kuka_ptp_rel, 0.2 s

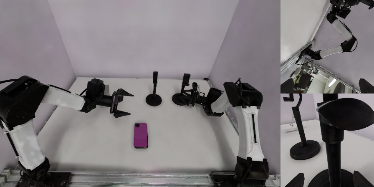R joints -3 142 68 70 -64 0, 507 -275 63, 49 87 -3, 87 -49 -7, 70. L joints -29 104 52 32 61 -101, 300 63 172, -4 -98 -18, 49 -18 86, 94. Camera -175 8 661, 75 0 -66, 1 -100 1

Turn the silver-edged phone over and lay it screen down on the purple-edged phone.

R: PTP_REL {A1 -1.46, A2 -5.65, A3 -6.94, A4 1.78, A5 2.84, A6 0.61}
R: GRIP(70.4)
L: GRIP(93.7)
